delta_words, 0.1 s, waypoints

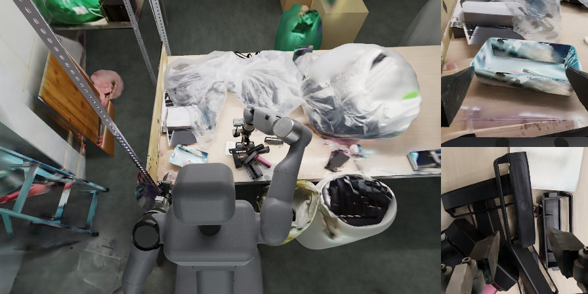R 114 1253 745, -10 99 -6, -7 5 100, 51. L -270 1204 538, 16 27 95, 99 -1 -16, 88. Camera 1339, -2 86 51, 100 2 0

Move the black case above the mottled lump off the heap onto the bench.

R left 1 down 15 near 2 open 5 L right 0
